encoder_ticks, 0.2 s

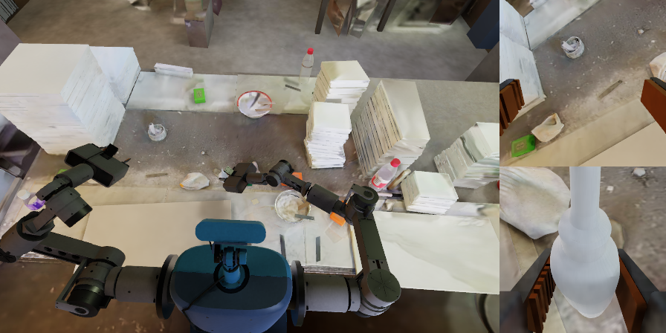R joints 3 89 -57 93 33 -12, 486 88 57, 36 71 -60, 89 -46 0, 30. L joints -78 23 -116 -102 101 -18, 370 403 371, 77 0 -64, -35 -84 -41, 68. Camera -103 -46 1084, 53 2 -85, 4 -100 1
2085,3064,1403,3106,2422,1908,30,1163,2310,727,882,3193,1844,68

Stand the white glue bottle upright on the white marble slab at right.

2108,3062,1396,3113,2434,1918,22,1163,2310,727,882,3193,1844,68
